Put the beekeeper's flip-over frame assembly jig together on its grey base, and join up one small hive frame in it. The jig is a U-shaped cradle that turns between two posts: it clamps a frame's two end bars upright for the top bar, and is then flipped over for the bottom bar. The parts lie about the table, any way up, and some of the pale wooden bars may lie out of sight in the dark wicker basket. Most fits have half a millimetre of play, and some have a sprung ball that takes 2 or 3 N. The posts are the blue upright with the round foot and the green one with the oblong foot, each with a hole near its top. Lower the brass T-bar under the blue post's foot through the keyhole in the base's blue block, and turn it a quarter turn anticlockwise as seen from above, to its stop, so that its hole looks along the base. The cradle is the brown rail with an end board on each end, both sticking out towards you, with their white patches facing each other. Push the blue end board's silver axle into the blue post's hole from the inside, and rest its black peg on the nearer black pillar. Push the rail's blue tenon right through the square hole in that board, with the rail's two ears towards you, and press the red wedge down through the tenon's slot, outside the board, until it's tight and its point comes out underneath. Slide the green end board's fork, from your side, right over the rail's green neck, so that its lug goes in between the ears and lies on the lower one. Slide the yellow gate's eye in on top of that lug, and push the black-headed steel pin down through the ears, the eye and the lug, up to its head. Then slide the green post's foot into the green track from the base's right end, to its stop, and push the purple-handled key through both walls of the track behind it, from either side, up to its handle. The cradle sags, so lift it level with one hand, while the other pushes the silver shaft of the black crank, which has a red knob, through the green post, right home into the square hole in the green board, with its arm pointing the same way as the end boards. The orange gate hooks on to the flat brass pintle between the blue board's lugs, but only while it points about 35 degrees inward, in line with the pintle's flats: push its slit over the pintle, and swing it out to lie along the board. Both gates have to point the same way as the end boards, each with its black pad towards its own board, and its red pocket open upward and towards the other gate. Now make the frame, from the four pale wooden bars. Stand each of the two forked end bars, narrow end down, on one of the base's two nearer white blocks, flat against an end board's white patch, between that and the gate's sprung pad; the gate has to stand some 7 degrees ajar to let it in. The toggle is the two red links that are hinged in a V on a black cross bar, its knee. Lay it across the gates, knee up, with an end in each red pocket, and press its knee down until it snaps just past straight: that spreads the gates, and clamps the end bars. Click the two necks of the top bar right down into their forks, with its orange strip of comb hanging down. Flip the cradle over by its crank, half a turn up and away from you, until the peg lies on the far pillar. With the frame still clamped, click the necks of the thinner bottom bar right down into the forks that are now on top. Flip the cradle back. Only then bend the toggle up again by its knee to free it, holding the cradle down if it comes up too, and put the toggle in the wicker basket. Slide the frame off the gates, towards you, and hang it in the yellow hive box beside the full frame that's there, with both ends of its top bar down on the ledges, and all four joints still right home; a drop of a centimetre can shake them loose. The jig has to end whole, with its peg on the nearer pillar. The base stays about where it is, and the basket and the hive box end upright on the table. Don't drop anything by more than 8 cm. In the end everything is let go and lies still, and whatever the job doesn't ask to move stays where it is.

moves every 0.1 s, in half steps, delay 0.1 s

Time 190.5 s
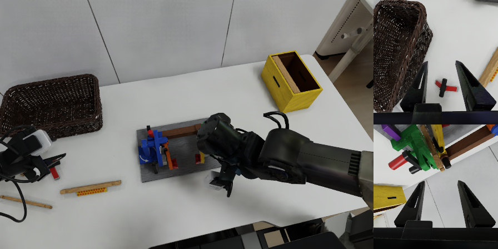C560 R517630321475574562410458514049 L417636315530573561551542425041

R519488533469534546500 L438540494486528552500
R518486531469532546500 L436542494485530550500
R518482531469534546500 L437540496481532547500
R520480531470534545500 L435542496478532546500
